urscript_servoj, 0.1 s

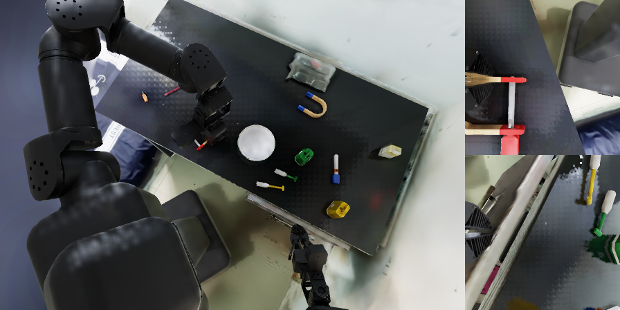R joints -51 -76 78 -124 -54 26 13, 383 -153 -48, 31 63 -71, 89 -45 0, 3. L joints -121 72 -135 -124 -5 -31 -73, 270 257 15, -18 -4 -98, -20 98 0, 6. Camera 228 19 808, 11 19 -98, 87 -49 0
servoj([-0.8949, -1.3193, 1.3565, -2.1725, -0.9476, 0.4539, 0.2352]) # right
rq_move(248) # right
servoj([-2.1174, 1.2581, -2.3487, -2.1566, -0.0792, -0.5376, -1.2659]) # left
rq_move(239) # left

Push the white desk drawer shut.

servoj([-0.8305, -1.2722, 1.2552, -2.1471, -0.9364, 0.5053, 0.2498]) # right
rq_move(246) # right
rq_move(255) # left
